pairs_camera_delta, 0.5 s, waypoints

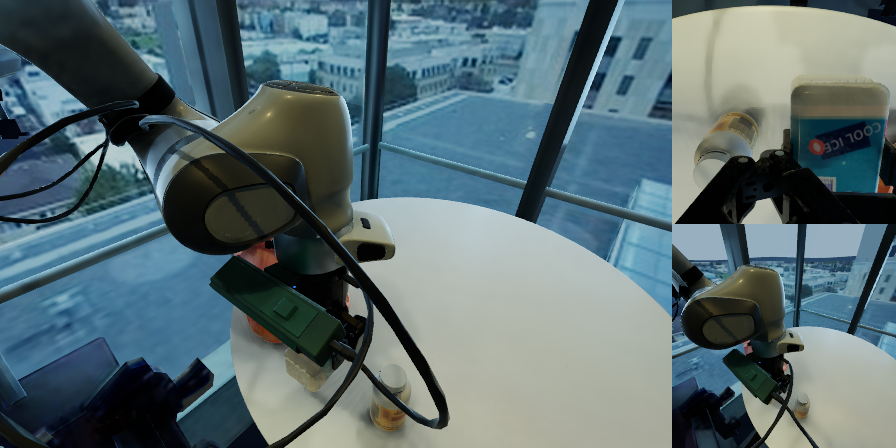R -21 176 459, 1 85 53, -78 -33 54, 58. Camera 516, 0 -85 -53

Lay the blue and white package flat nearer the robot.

position x=-7 y=-5 z=-1 rotation rx=+0.1 ry=+0.3 rz=+0.5 grip=-41
